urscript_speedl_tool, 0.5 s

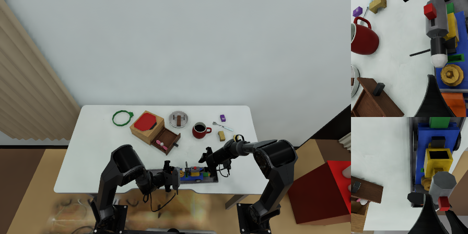R 121 921 331, -50 86 -1, 4 0 -100, 45. L -3 940 307, 61 65 44, 3 54 -84, 38. Camera 1065, -1 82 57, 100 1 0

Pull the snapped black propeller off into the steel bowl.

speedl(in_tool([0.002, 0.000, 0.054, -0.01, 0.00, -0.01]), a=5) # right
rq_move(142) # right
speedl(in_tool([-0.001, 0.001, 0.001, 0.00, 0.00, 0.00]), a=5) # left
rq_move(160) # left
